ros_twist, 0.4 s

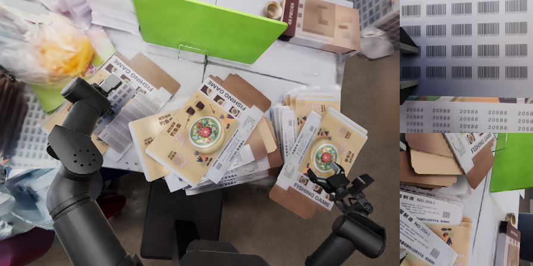R 355 -432 218, 75 32 -58, 36 -93 -4, 107. L 475 506 24, 1 0 -100, -50 -87 0, 35. Camera 298 197 939, 15 -15 -98, 13 -98 17

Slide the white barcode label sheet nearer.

right_twist: {linear: {x: 0.000, y: 0.000, z: 0.000}, angular: {x: 0.00, y: 0.00, z: 0.00}}
right_gripper: {position: 0.107}
left_twist: {linear: {x: 0.000, y: 0.004, z: -0.007}, angular: {x: 0.00, y: 0.00, z: 0.00}}
left_gripper: {position: 0.034}
